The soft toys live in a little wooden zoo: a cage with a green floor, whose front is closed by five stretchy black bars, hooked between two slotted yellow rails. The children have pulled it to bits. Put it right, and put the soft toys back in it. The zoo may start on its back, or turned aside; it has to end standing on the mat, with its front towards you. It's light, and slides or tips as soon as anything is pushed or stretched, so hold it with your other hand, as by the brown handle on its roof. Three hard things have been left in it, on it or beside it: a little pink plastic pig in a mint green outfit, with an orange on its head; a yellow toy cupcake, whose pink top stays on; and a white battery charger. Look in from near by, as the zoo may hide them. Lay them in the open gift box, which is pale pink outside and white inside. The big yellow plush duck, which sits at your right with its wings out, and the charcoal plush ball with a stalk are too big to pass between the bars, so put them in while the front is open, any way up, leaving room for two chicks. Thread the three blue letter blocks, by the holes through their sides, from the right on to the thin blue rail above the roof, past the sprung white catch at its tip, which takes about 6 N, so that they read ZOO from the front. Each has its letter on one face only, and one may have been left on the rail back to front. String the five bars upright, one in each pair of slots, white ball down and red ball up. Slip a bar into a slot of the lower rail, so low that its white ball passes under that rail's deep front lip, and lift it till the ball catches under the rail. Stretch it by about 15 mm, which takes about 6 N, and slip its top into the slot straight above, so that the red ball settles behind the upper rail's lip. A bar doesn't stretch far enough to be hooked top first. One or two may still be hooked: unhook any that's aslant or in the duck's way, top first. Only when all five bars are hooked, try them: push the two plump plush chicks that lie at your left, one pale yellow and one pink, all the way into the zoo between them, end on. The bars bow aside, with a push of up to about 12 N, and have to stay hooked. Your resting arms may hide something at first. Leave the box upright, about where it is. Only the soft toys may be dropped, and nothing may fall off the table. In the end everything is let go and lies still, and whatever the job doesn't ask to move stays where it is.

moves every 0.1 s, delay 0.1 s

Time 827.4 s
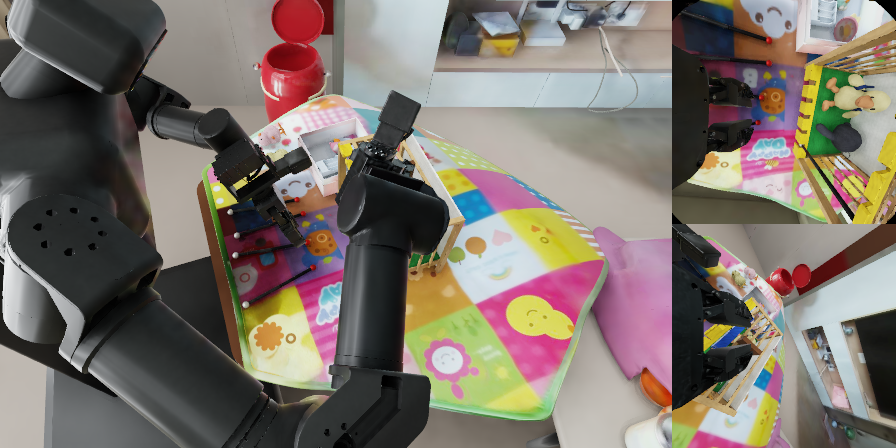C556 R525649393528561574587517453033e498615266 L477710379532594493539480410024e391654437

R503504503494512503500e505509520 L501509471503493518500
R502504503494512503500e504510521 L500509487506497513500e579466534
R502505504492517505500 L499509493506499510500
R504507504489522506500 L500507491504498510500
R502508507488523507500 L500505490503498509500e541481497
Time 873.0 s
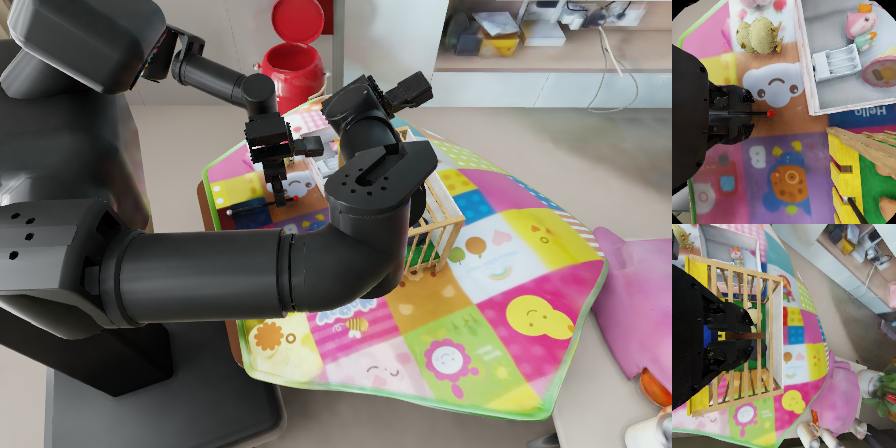C556 R535668399546587516532500405012e508588306 L462721423503600503525502403008e394636460

L514464494512497481492
L517466492516496475492
L512474488512497479492
L507482490508498485492e490503497
L508485494508498487492e494504496
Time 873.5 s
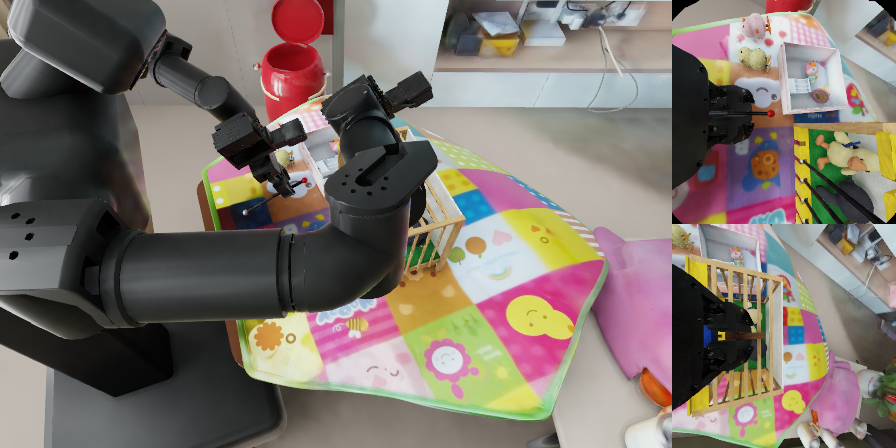C556 R535668399546587516532500405012e508588306 L470706420536589526534513407008e385636459

L508485494508499487492
L508487493507499487492
L507489493506500486492
L507490493506500486492
L507491492506500487492
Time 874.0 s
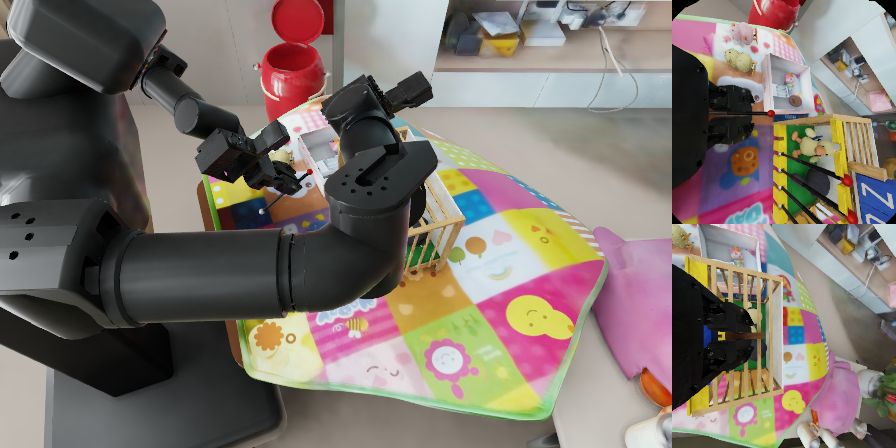C556 R535668399546587516532500405012e508588306 L476698419557572539540517410008e381640455

L508492492505501486492e484512484
L508494493504501486492e481510484
L506497495504501487492
L508496494504501486492
L512496492505503479492
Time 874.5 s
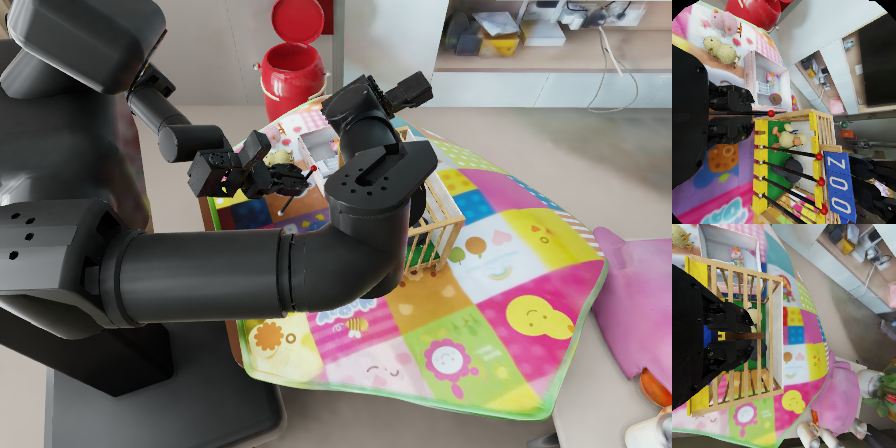C556 R535668399546587516532500405012e508588306 L481693416575550544543513411008e375645448

L516496489506506472492e483513476
L515501488507508471492e488517471
L514502490507507472492
L515501493507506474492
L515500493506506477492
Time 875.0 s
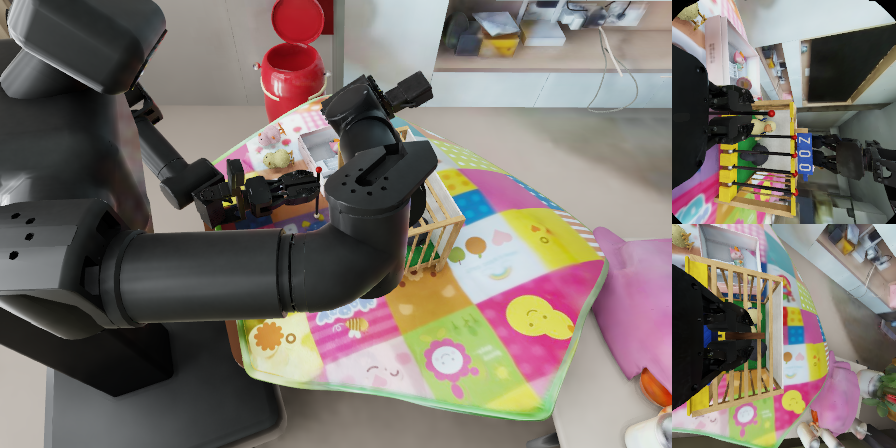C556 R535668399546587516532500405012e508588306 L490690410593499536536502407008e373652437

L512500496504504484492
L509501498503502491492
L505500499501501496492
L502500500
hold
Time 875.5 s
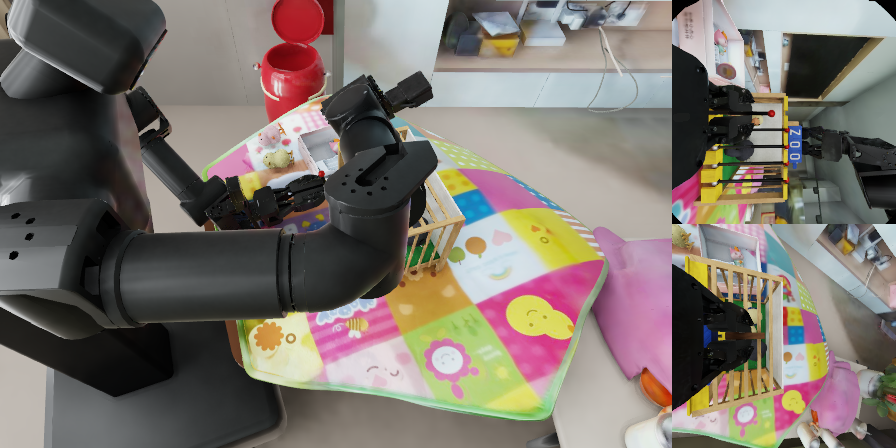C556 R535668399546587516532500405012e508588306 L493690409593483532532500405008e380658429

hold
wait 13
L503502501
L507504503
L510504504500501500492
L512503504
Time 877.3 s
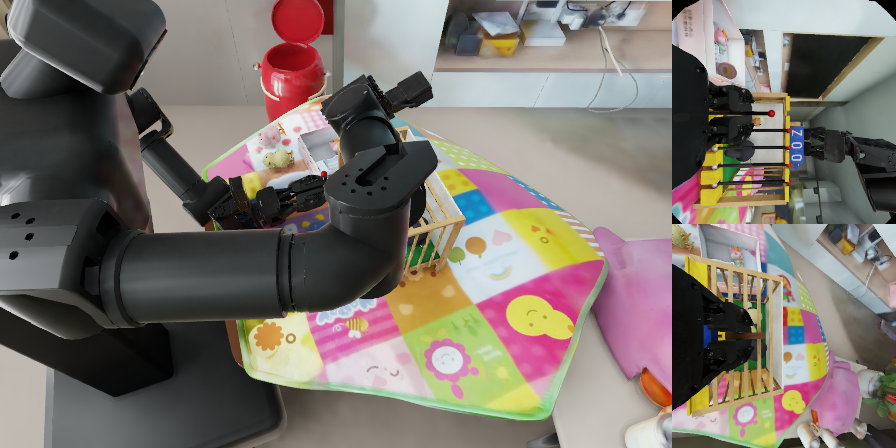C556 R535668399546587516532500405012e508588306 L496691410593483531532500405008e382658429

L514501504
L516500504
L514499505
L512500505
L507494503
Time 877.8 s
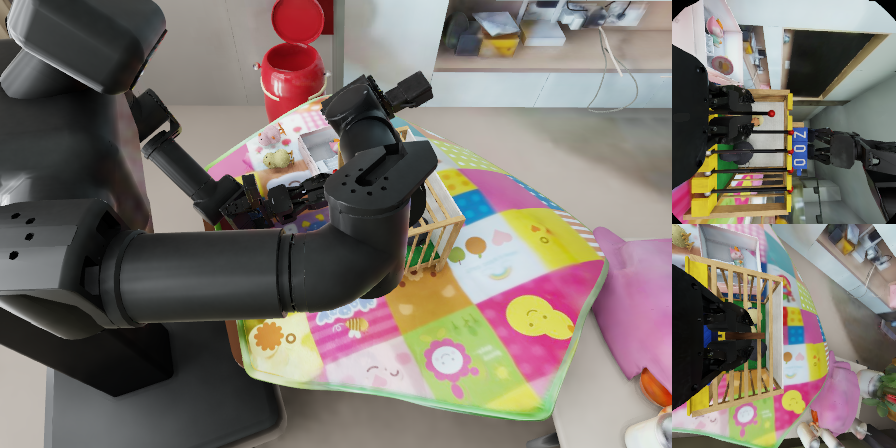C556 R535668399546587516532500405012e508588306 L503691412594483531531500405008e385658429

L502488502
L498479501
L497476501
L497477500e486495507
L497480501e487496504
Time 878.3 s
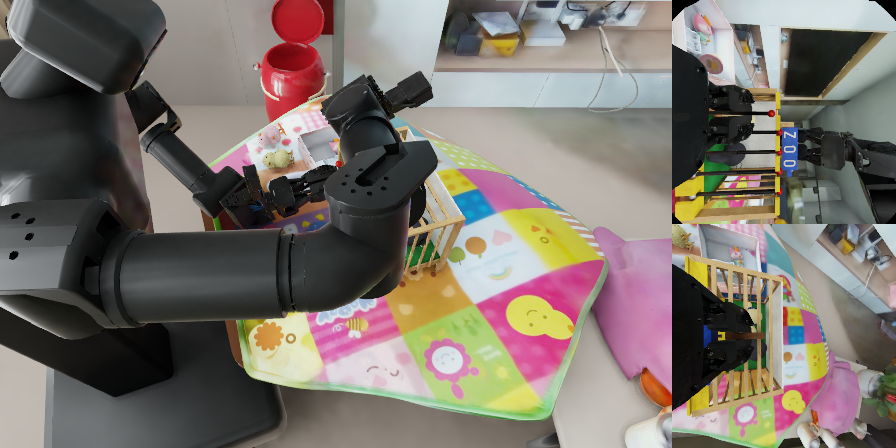C556 R535668399546587516532500405012e508588306 L503682412594483531531500405008e383656433

L496484501
L498483501
L503487501499500501492
L507492503498500504492
L512493504497501507492
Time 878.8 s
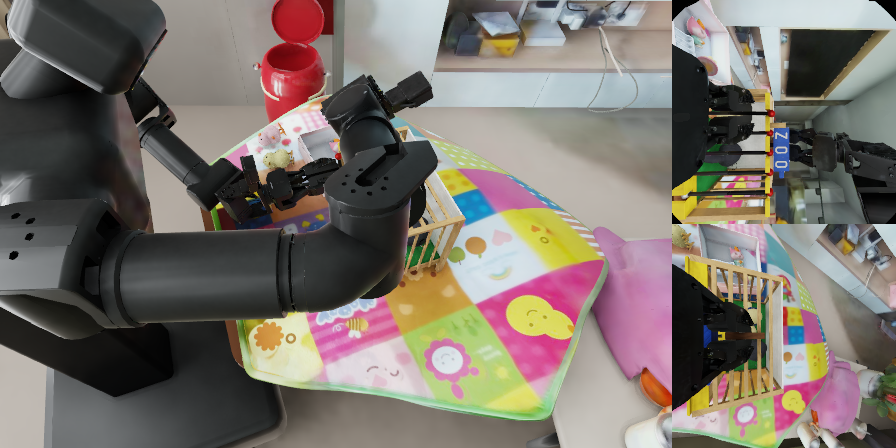C556 R535668399546587516532500405012e508588306 L503679412594488531532501405008e380654436

L515492505497500508492
L513492504497500505492
R497501501 L511495504498500503492
R496501501 L507500503
R495502501 L504503502
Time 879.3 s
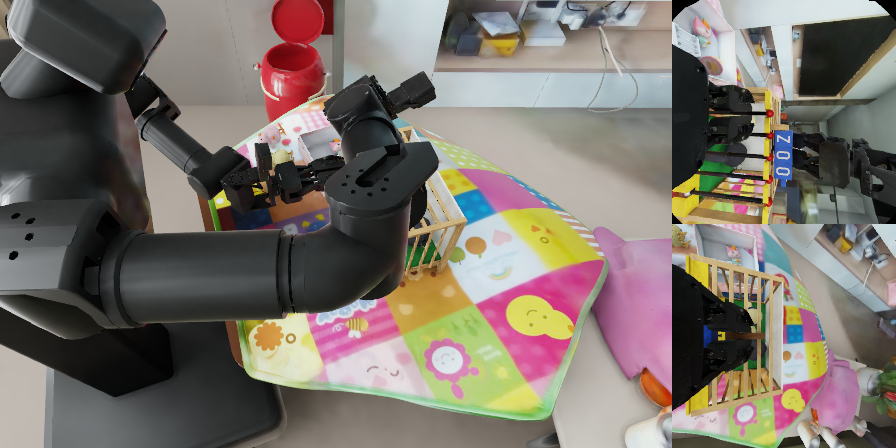C556 R536668399547587516531500405012e508588306 L508679413595500531531500405008e380653439

R494502502 L502503502500500500515
R494501502 L501502501500500501515
R494501501 L501501501501500500512
R497501501 L501499501500500499505
R497501501
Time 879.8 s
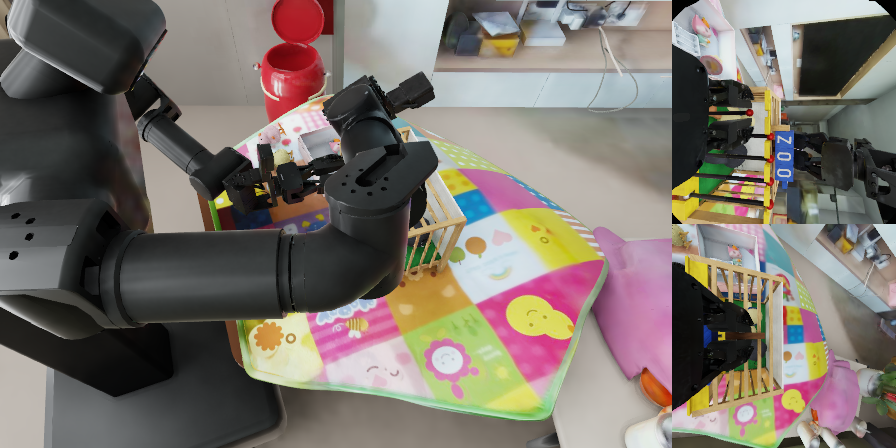C556 R535668399547587516531500405012e508588306 L508680414595500531531500405021e381653438

R497500501
R497500501
R497501501
R497501501 L491499498
R497500501 L483500495
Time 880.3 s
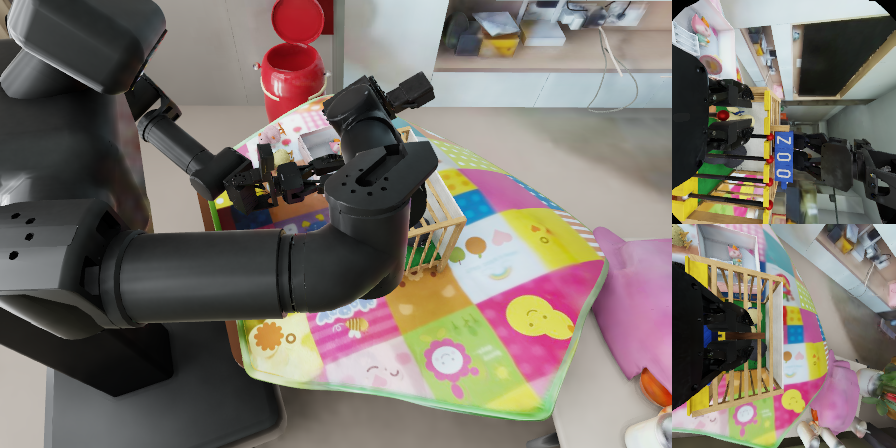C556 R535668399547587516531500405012e508588306 L508679414595499532532500405021e379653438

R497500501 L478501493
R497501501 L478502492e482497497
R497501501 L487501495e487498496
R497500501 L495501498
R497500501
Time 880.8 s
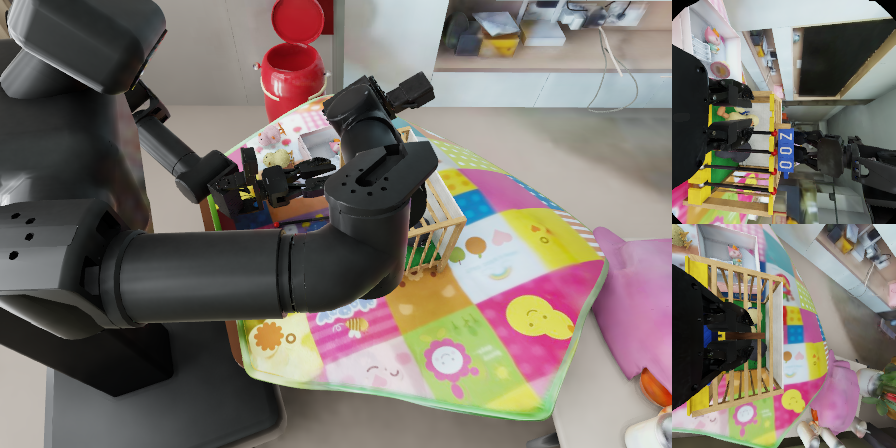C556 R535668399547587516531500405012e508588306 L500680411595499532532500405021e375652438

R497501501
R497501501
R497500501
R497500501
R497501501
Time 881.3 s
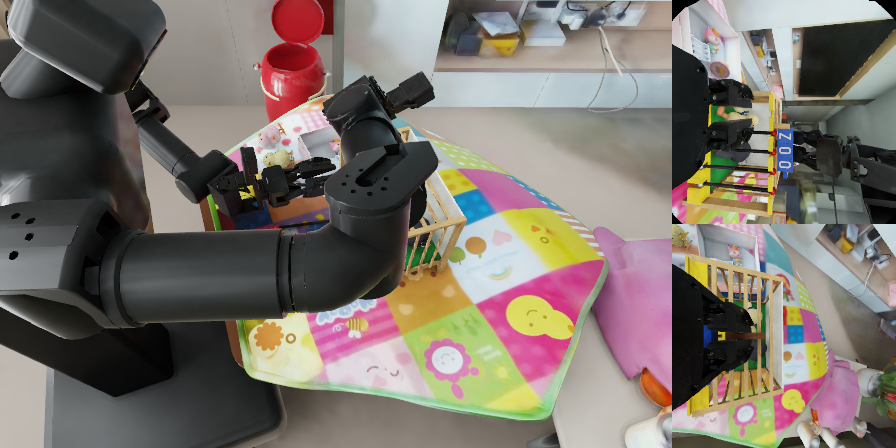C556 R535668399547587516531500405012e508588306 L500680411595499531531500405021e375652438

R497501501
R497500501
R497500501
R497501501
R497501501
R497500501
R497500501
R497501501
R497501501
R497500501
R497500501
R497501501
R497501501
R497500501
R497500501
R497501501
R497501501
R497500501 L498501500502503500500
R497500501 L497501499505506500500
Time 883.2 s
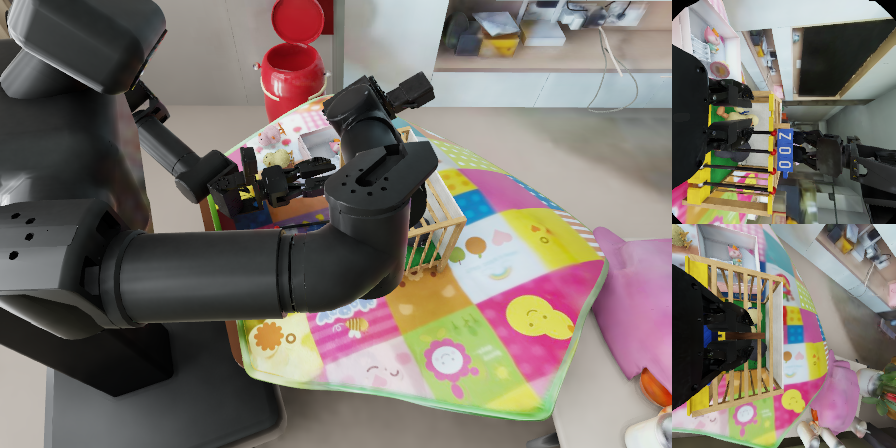C556 R535668399547587516531500405012e508588306 L500680411595499530530500405021e374650440

R497501501 L493504498510512500500
R497501501 L491506496513517499500
R497500501 L488508498518522499500
R497500501 L486507496521526499500
R497501501 L485508498522528499500
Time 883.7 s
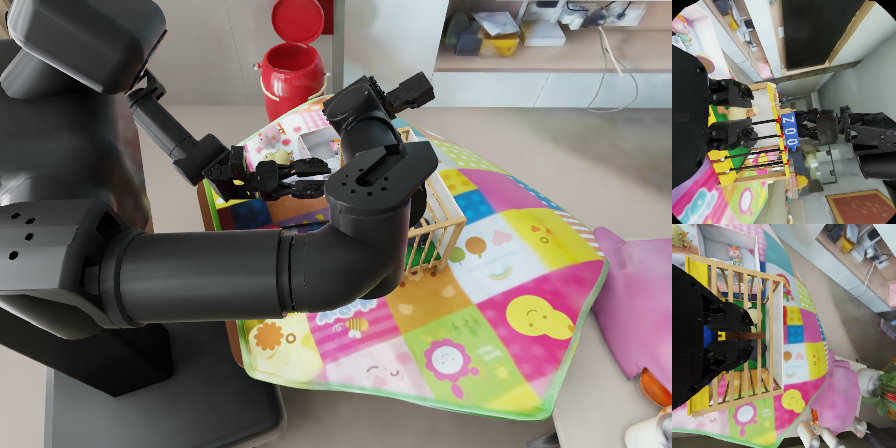C556 R535668399547587516531500405012e508588306 L495682407600494495496526403021e374642450

R497501501 L485508497522528498500
R497500501 L485510499522527499500e504478520
R497500501 L484511499521527501500e505479518
R497501501 L483513501521526504500
R497501501 L482515501521526507500
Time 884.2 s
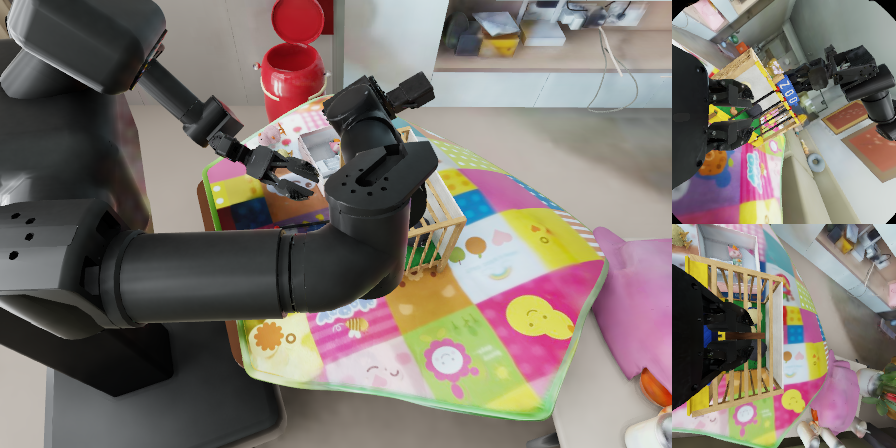C556 R535668399547587516531500405012e508588306 L486688404583508445451557434021e376630462

R497500501 L480518501520525509500
R497500501 L480520501520524511500
R497501501 L483519501522524509500
R497501501 L488515501523524506500
R497500501 L494513501524523502500
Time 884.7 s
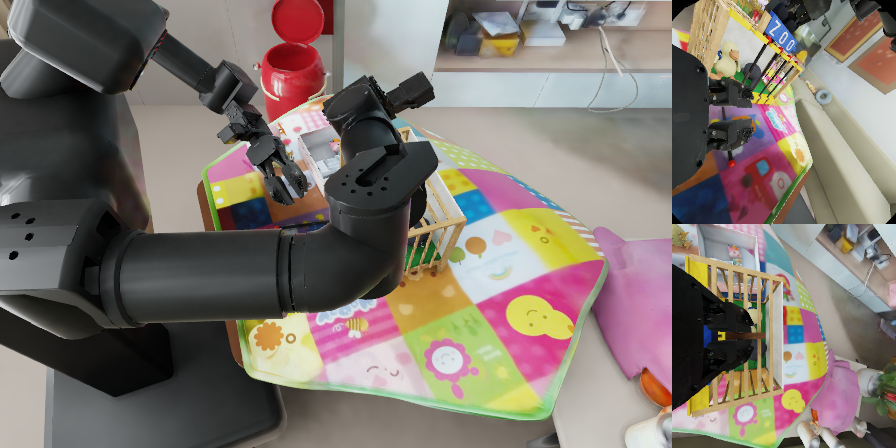C556 R535668399547587516531500405012e508588306 L474699403546547425421560489021e382622468

R497500501 L498511501524523499500
R497501501 L500509499524524498500
R497501501 L501508499525524497500
R497500501 L502508499525524497500
R497500501 L502509499524525497500e524516492
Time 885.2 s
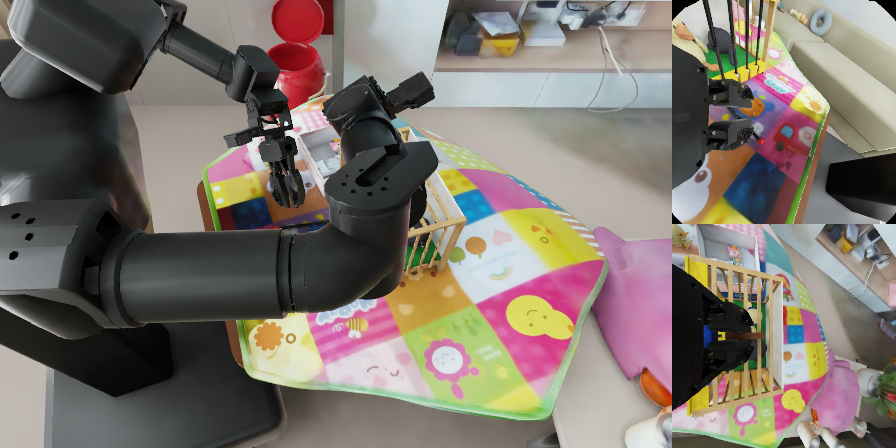C556 R535668399547587516531500405012e508588306 L472707403516580442431551551021e392624467

R497501501 L502508498524525497500e527518490
R497501501 L502508497524524497500
R497500501 L501508497524524497500
R497500501 L500509498524525498500
R497501501 L500508497521522498500
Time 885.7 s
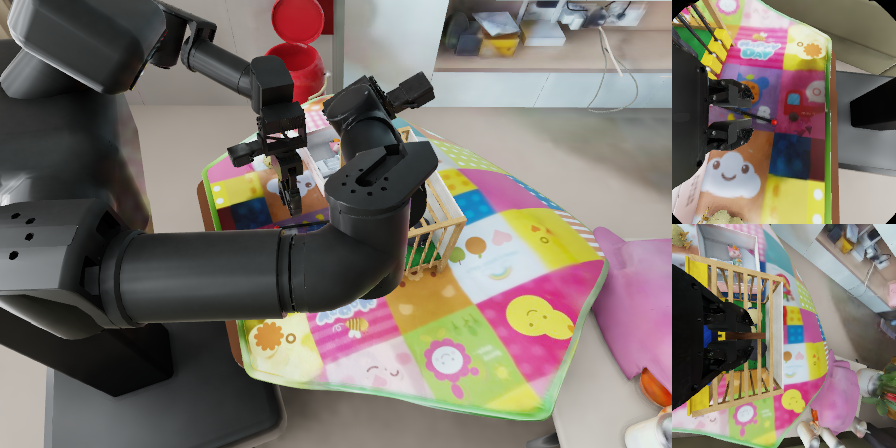C556 R535668399547587516531500405012e508588306 L471713404500598480465518592021e405631462

R497501501 L501507497517518498500
R497500501 L500505498512512499500
R497500501 L500503499507508499500
R497501501 L500502500503504500500
R497501501
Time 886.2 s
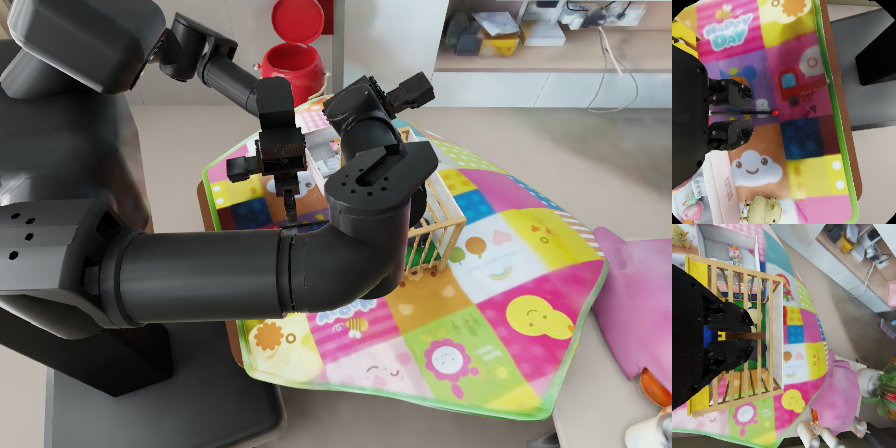C556 R535668399547587516531500405012e508588306 L471715403500600499485501599021e414635458

R497500501
R497500501
R497501501
R497501501
R497500501
R497500501
R497501501
R497501501
R497500501
R497500501
R497501501
R497501501
R497500501
R497500501
R497501501
R497501501
R497500501
R497500501
R497501501
R497501501
R497500501
R497500501
R497501501
R497501501 L500504500
R497500501 L501509500
R497500501 L501517499500499500500
R497501501 L500523498
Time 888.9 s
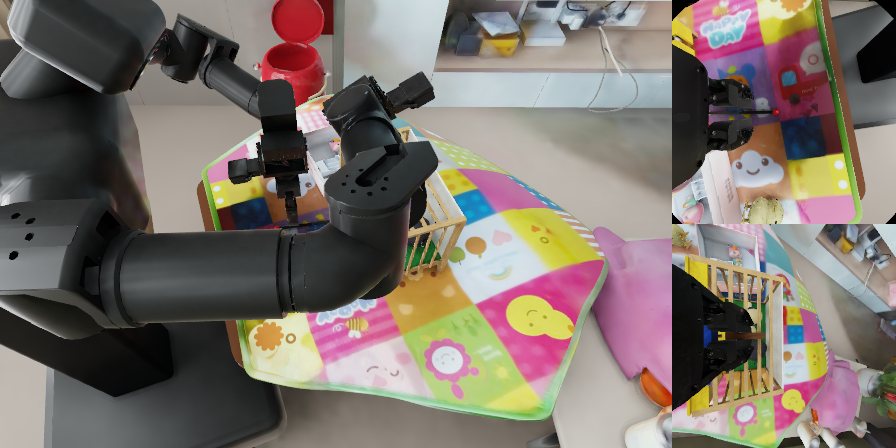C556 R535668399547587516531500405012e508588306 L472718404500600500484500599021e414636457

R497501501 L499521498
R497500501 L499517499
R497500501 L499513499
R497501501 L499511499
R497501501 L499506499500500500478
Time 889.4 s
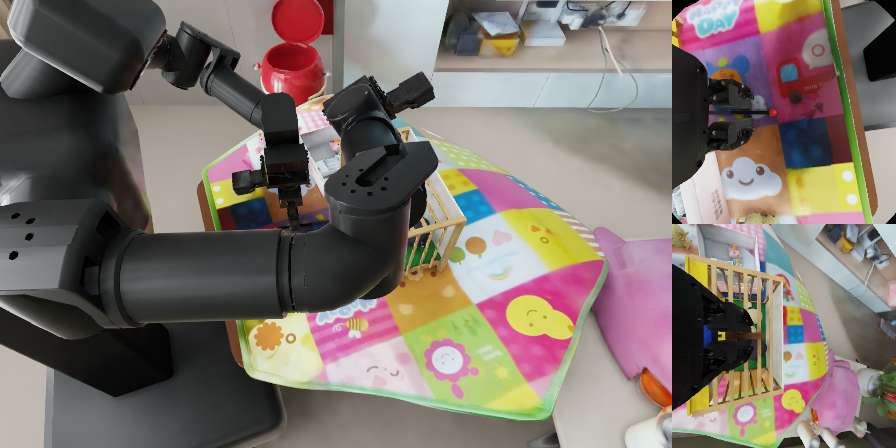C556 R535668399547587516531500405012e508588306 L472726403500600500484500599021e415638455

R497500501 L499502499500499500478
R497500501 L499501498500499500486
R497501501 L499501499500500500493
R497501501 L499501499499500500493
R497500501 L499501499499500500493
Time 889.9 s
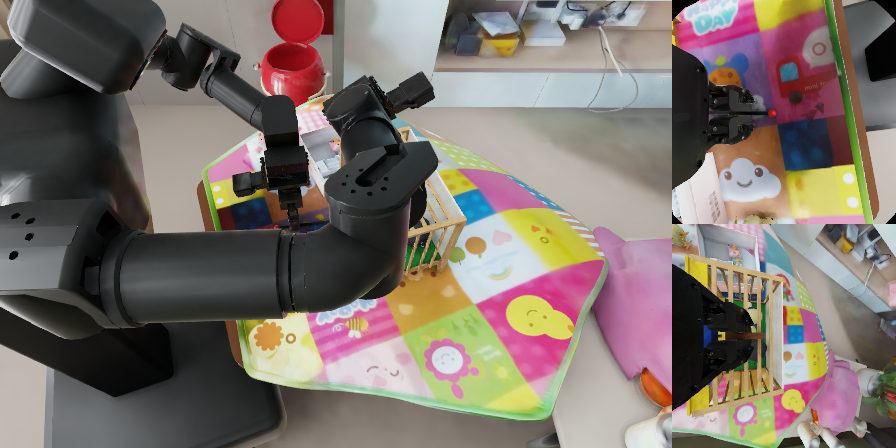C556 R535668399547587516531500405012e508588306 L472727403500600500483500599008e415638454

R497500501
R497501501
R497501501
R497500501
R497500501
R497501501
R497501501
R497500501
R497500501
R497501501
R497501501
R497500501
R497500501
R497501501
R497501501
R497500501
R497500501
R497501501
R497501501
R497500501
R497500501
R497501501
R497501501
R497500501
R497500501
R497501501 L494497499
R497501501 L489494497
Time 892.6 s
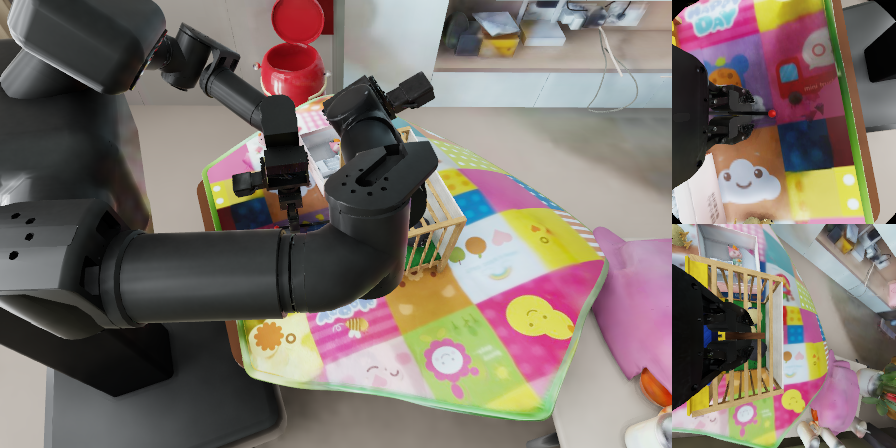C556 R535668399547587516531500405012e508588306 L470727403500600500483500599008e412637456

R497500501 L485486494494498501492
R497500501 L485479492488495502492
R497501501 L490472493479490503492
R497501501 L493467491471487504492
R497500501 L496467497471485505492
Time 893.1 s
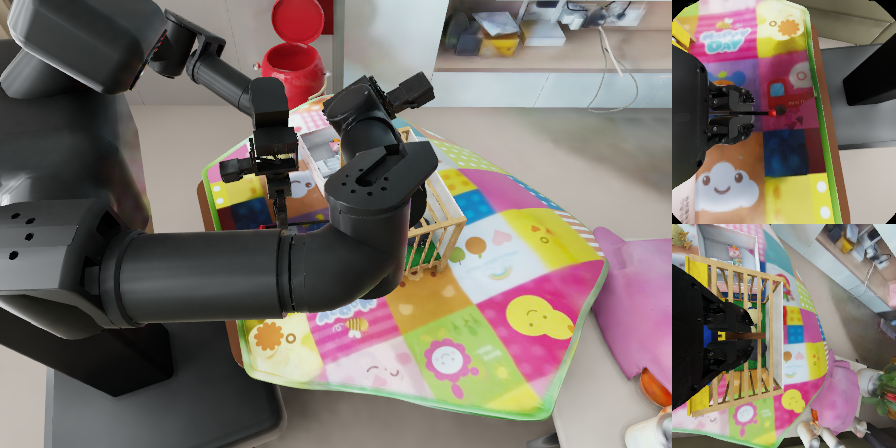C556 R535668399547587516531500405012e508588306 L463716398497595469471529591008e404632461

R497500501 L497469498472485505492
R497501501 L498472499472483505492
R497501501 L499474502473482505492
R497500501 L501478505475480505492
R497500501 L503479506475479505492
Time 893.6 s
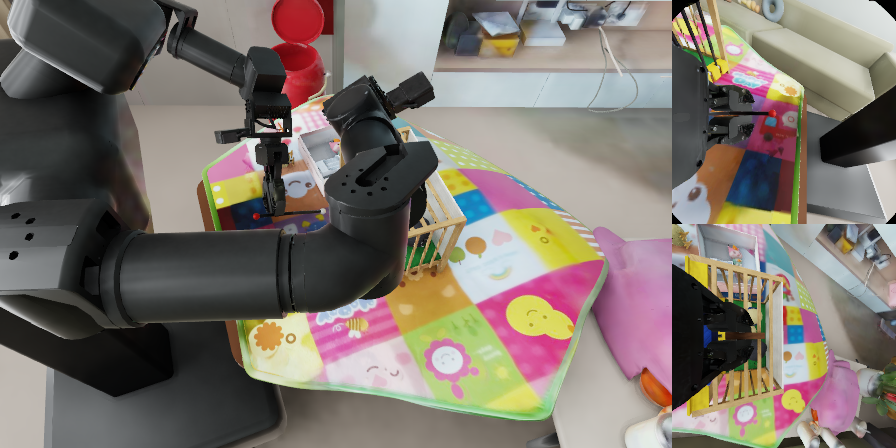C556 R535668399547587516531500405012e508588306 L463701396507567426443564552008e393625467

R497501501 L504482509475478505492
R497501501 L505483510476477506492
R497500501 L505485510477477506492
R497500501 L506485508476477505492
R497501501 L508487508477476504492e480510491
